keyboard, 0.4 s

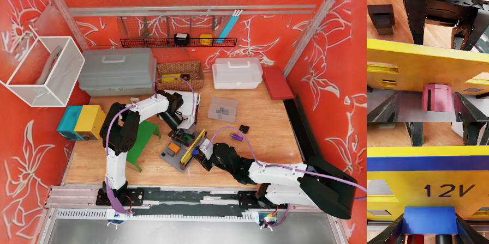R 46 779 303, -70 51 50, 59 0 81, 44. L 14 753 346, 61 58 -54, -54 -19 -82, 50. Camera 845, -2 86 51, 100 2 0

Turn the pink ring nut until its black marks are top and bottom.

R> d1 w1 x44
